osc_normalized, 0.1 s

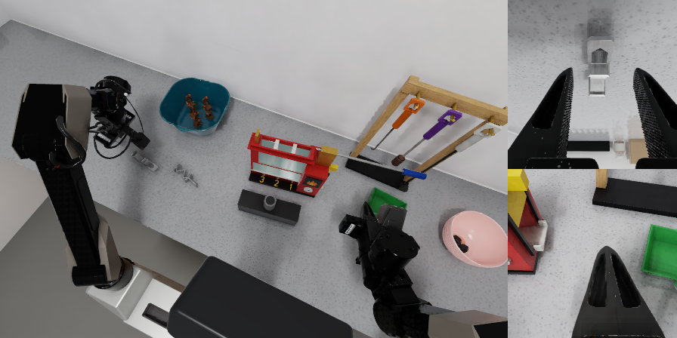R 396 -176 150, 90 19 -40, 19 -98 -6, 0. L 333 594 64, 2 46 -89, -100 4 -1, 42. Camera 128 4 727, 38 18 -91, 42 -91 0

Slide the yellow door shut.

[0.034, 0.062, 0.028, 0.013, -0.042, 0.061, 1.00, 0.000, 0.000, 0.000, 0.000, 0.000, 0.000, 0.16]
